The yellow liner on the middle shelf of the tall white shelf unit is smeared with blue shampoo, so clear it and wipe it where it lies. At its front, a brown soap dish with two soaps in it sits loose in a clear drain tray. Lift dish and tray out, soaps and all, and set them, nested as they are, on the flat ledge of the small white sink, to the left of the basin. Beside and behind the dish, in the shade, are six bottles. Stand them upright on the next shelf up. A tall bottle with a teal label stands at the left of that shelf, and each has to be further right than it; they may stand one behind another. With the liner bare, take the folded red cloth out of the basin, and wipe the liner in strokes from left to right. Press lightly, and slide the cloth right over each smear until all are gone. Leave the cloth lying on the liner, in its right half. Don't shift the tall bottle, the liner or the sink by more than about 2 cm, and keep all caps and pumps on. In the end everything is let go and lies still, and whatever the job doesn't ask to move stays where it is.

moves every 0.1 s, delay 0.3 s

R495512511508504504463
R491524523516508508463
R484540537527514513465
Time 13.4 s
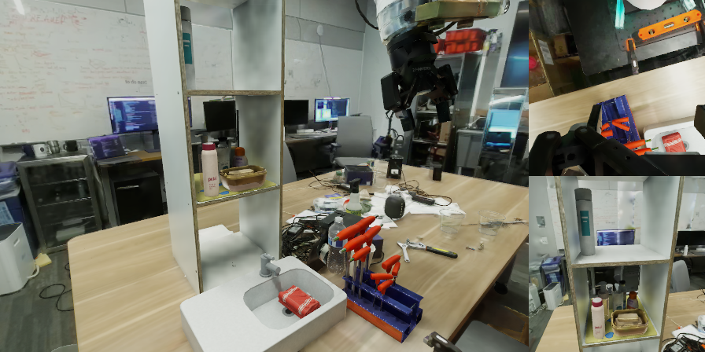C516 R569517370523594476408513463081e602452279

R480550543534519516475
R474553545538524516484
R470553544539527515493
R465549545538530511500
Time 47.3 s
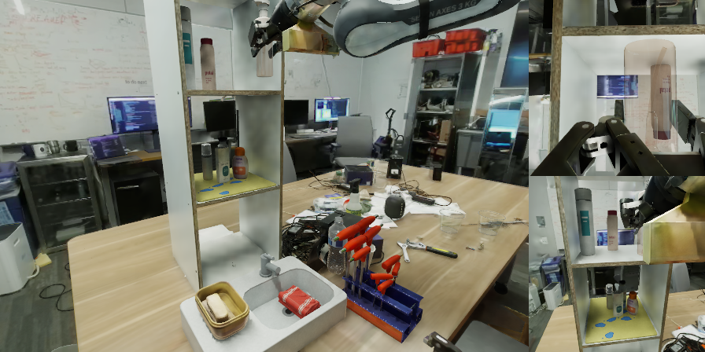C516 R493474438455542578414501450043e622464331

hold
R499501498
R499502498
R499502498
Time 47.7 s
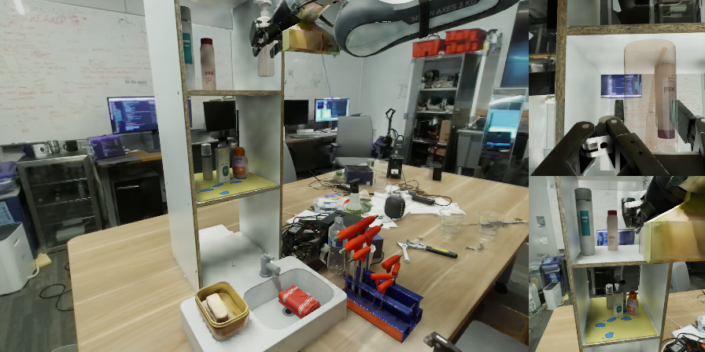C516 R494474439456542579413500451043e622463330

R499502498
R499501498
hold
hold
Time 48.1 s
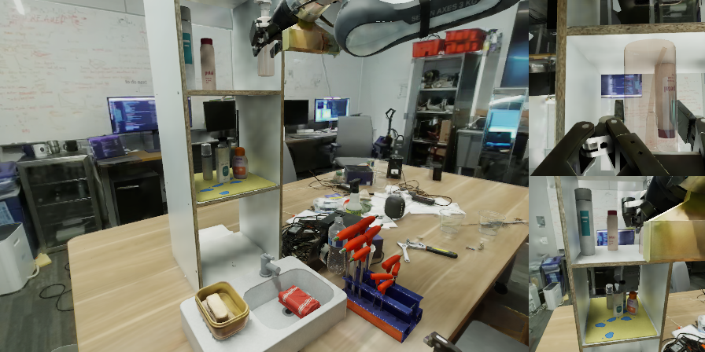C516 R494474439456542579413500451043e622463330

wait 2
R490501517
R480502533
R465503557
R453500573
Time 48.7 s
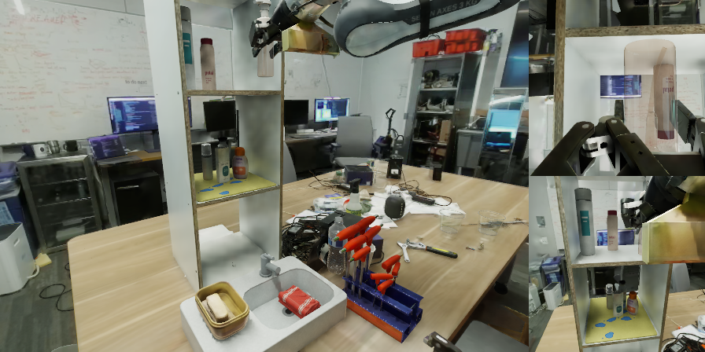C516 R494474439456543579413500451043e621463331

R445496581
R442492583503499498490
R444496579502498498490
R448506577
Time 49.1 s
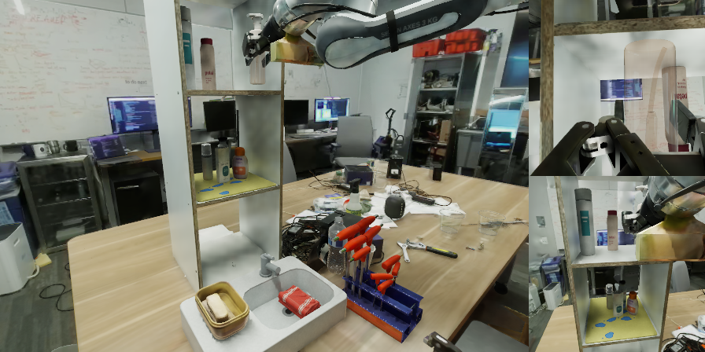C516 R487478454455543578413497451043e612467340

R455522568498498498490e425557544
R459534561498498498490e428558534
R469539544498498497490
R475537528498498497490
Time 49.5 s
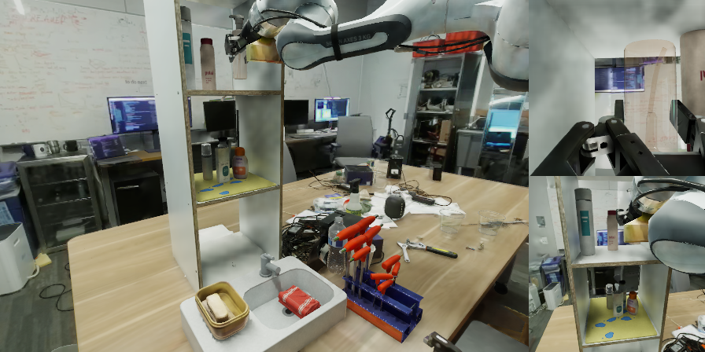C516 R474473472455540580412499452043e594475354

R483528515498498497490
R488519508499498497490
R489515504500498496490
R489515504500498496490
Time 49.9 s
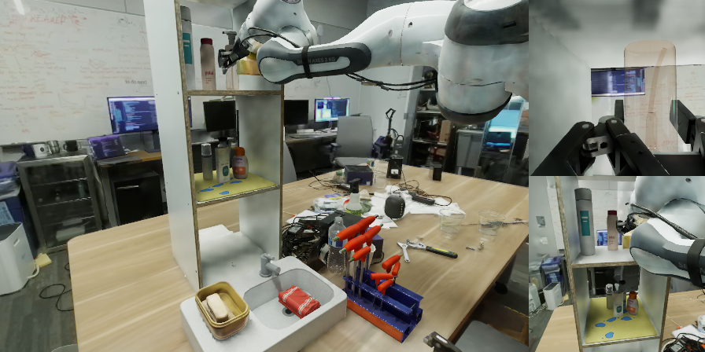C516 R467480487455541579413498452043e580488362

R489516504500498496516
R489516504500498496516
R489516504500498496516
R489516504500498496510
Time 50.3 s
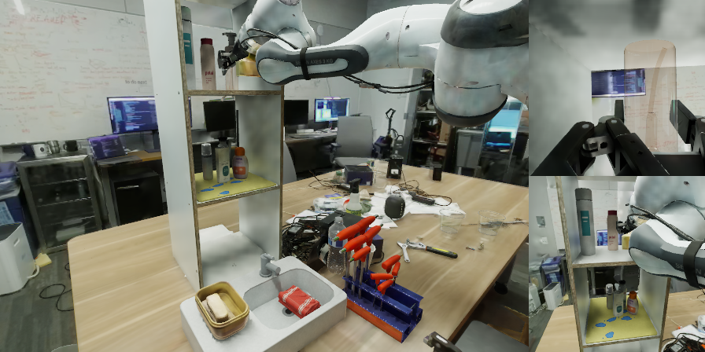C516 R466481488455541579412497452043e579489363

R489516504500498496500
R489516504500498496500
R489516504500498496500
R489516504500498496500
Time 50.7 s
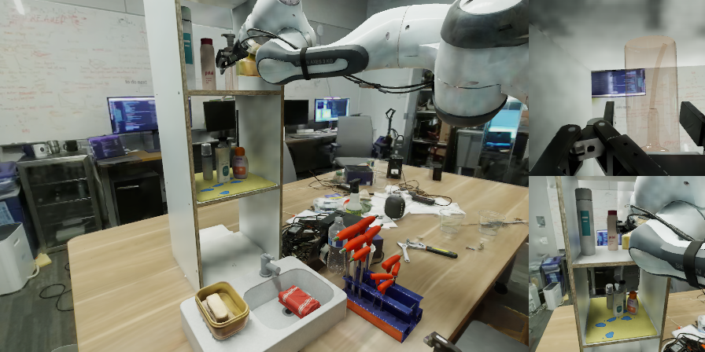C516 R466481488455541579412497452059e579489363

R489516504500498496500
R489516504500498496500
R489516504500498496500
R489516504500498496500
R489516504500498496500
R489516504500498496500
R489516504500498496500
R493504497500498496500
R498492490500498496500
R510491468500498496500
R522497448499498495500
R535508429498499494500
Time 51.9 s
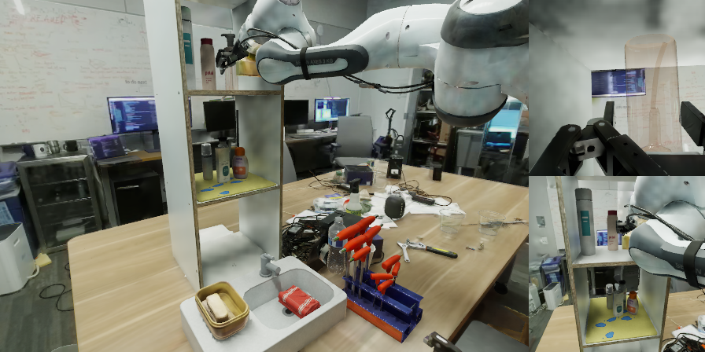C516 R467480488455540579412497452059e580488362

R546520418497500493500
R552531413497502492500e555423411
R553537417496503491500e540429402
R543545439496505490500
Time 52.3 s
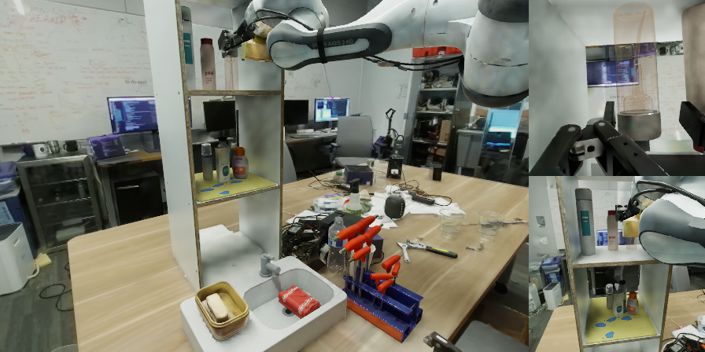C516 R471469476451536579414495449059e590479356

R542550450498506490500
R530546465498505492500
R534542459500503493500
R532557470505500492500
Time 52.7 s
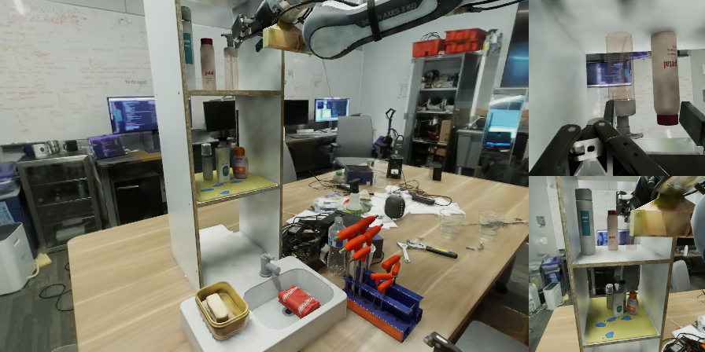C516 R482467454449537577416496446059e605463337

R530572479510497490500
R522584489509495492500
R514568495505495494500
R506562498504494496500
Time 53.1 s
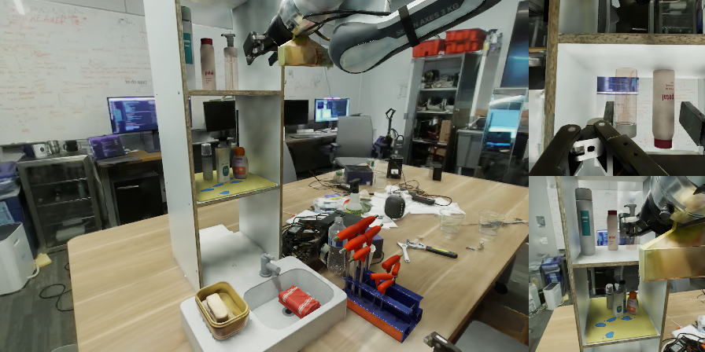C516 R492481441454539580414505449059e610456322

R499538500503495498500
R491549497499491503500e524522542
R486561494495487508500e546544565
R479575490492486511500
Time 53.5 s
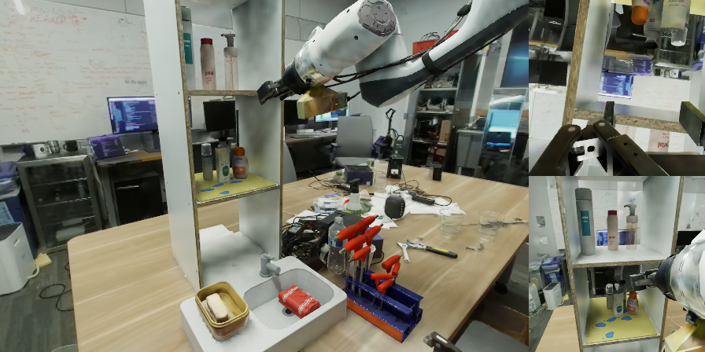C516 R499504439453537580417514445059e609455320

R474585486489488513500
R462588481489497510500
R451586478490506507500
R442573490493510503500e478546559
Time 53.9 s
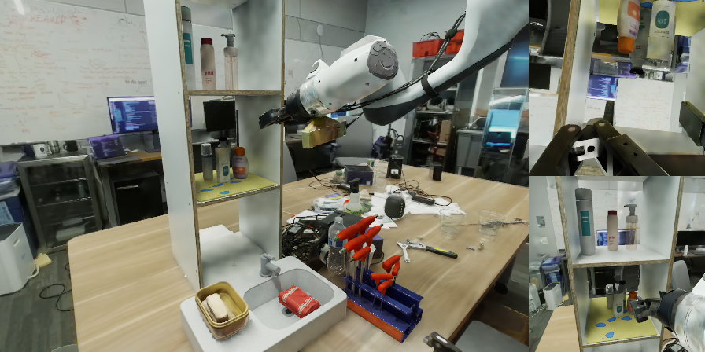C516 R498521438445537575423511438059e615462332

R439561504496511500500e458539553
R443543527498508499500
R449533544498505499500
R457524552499503499500
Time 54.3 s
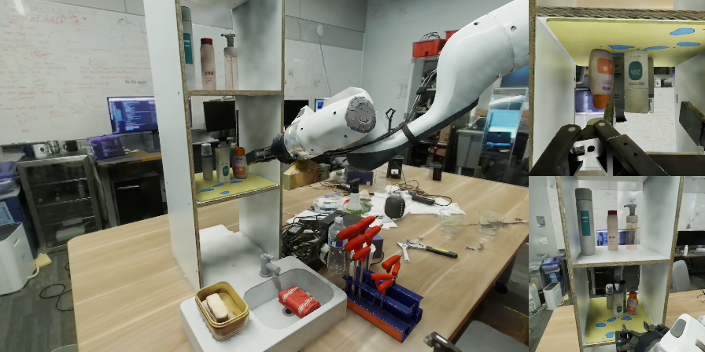C516 R487546435446541574419500441059e619477350

R462523553
R472521536499499497500
R479519518498498497500
R484517504498497497500
